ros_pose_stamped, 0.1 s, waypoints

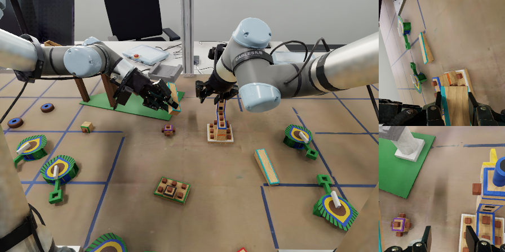R 539 -86 165, 43 23 -87, 12 -97 -20, 46. L 514 39 151, -19 -79 -58, 28 52 -81, 32. Camera -67 -31 587, 74 2 -67, 2 -100 -1
right_pose: {position: {x: 0.5387, y: -0.0864, z: 0.1647}, orientation: {x: -0.966, y: -0.035, z: -0.229, w: 0.113}}
right_gripper: {position: 0.0459}
left_pose: {position: {x: 0.5136, y: 0.0387, z: 0.1513}, orientation: {x: -0.172, y: -0.871, z: 0.459, w: 0.020}}
left_gripper: {position: 0.0319}

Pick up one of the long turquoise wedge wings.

right_pose: {position: {x: 0.5370, y: -0.0815, z: 0.1736}, orientation: {x: -0.966, y: -0.039, z: -0.225, w: 0.122}}
right_gripper: {position: 0.0464}
left_pose: {position: {x: 0.5140, y: 0.0383, z: 0.1508}, orientation: {x: -0.171, y: -0.872, z: 0.459, w: 0.021}}
left_gripper: {position: 0.0000}
